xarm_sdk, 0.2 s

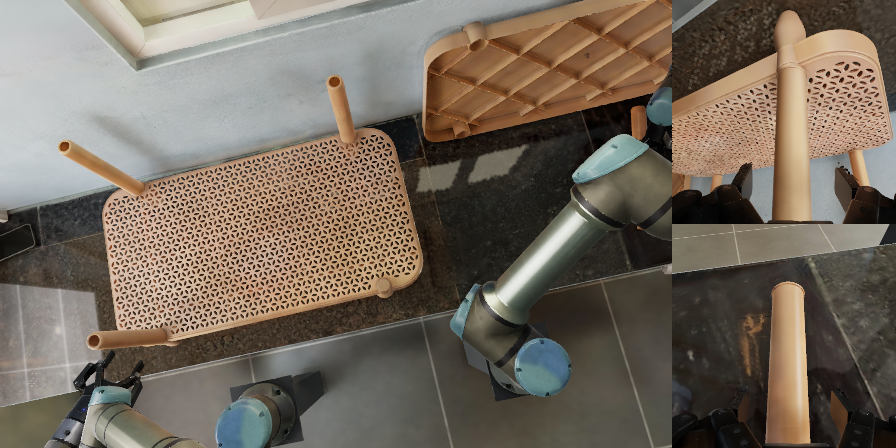R 400 -784 51, -56 14 -82, 23 97 0, 70. L 198 580 289, 72 -40 -57, 50 87 3, 69. Camera 140 -49 1546, 20 7 -98, -21 -97 -11
right.set_servo_cartesian([399.9, -784.3, 51.2, 179.9, -35.4, 166.5])
right.set_gripper_position(675)
left.set_servo_cartesian([198.4, 579.9, 288.7, 177.1, 55.5, 147.6])
left.set_gripper_position(673)

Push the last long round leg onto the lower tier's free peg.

right.set_servo_cartesian([393.9, -783.4, 43.6, 180.0, -35.3, 166.6])
right.set_gripper_position(680)
left.set_gripper_position(675)
